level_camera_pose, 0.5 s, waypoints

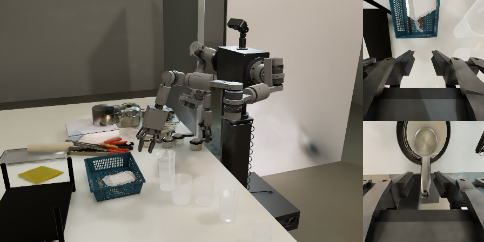R 161 841 1945, -1 100 0, -30 0 95, 43. L -166 620 1324, -32 95 -6, 89 32 33, 37. Camera 900, 0 34 94, 100 0 0
R540710736499600500470500595043 L459655581468595494589532533037

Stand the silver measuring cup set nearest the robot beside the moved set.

R540710736499600500469500595000 L459655582469595494589531533037
